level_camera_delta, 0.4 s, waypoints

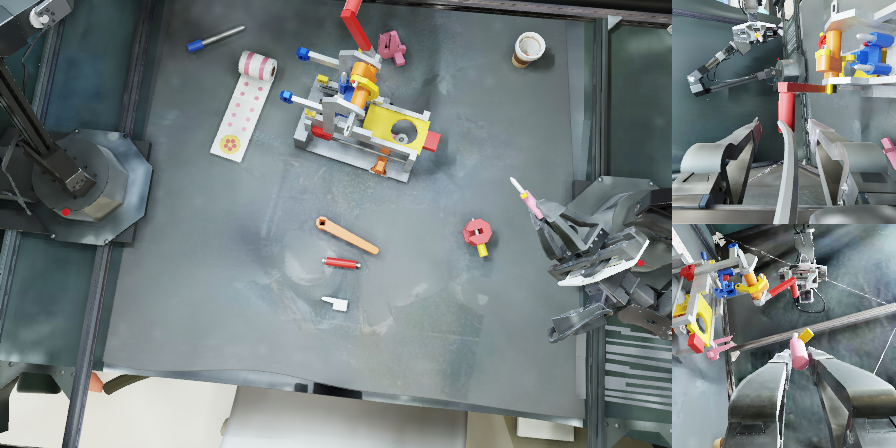R 274 674 149, -76 -8 64, 19 -97 11, 11. L 6 624 452, 78 34 -53, -34 93 10, 41. Camera 919, 1 98 19, 100 -1 0

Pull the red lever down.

R500504497503500498489 L513509490499501501501
